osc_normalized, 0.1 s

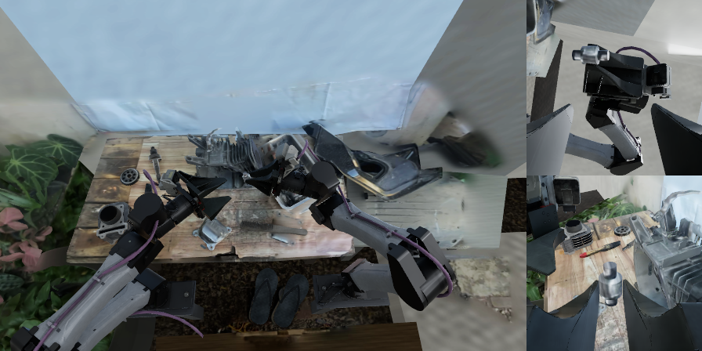R 264 0 257, 30 95 10, 95 -29 -9, 22. L 215 74 282, 68 -73 -8, 17 5 98, 75. Camera -122 -17 925, 50 -2 -86, -4 -100 0

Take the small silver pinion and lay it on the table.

[-0.018, 0.015, 0.004, 0.021, 0.014, -0.008, 0.86, 0.008, -0.020, 0.006, -0.012, -0.004, 0.000, -0.71]
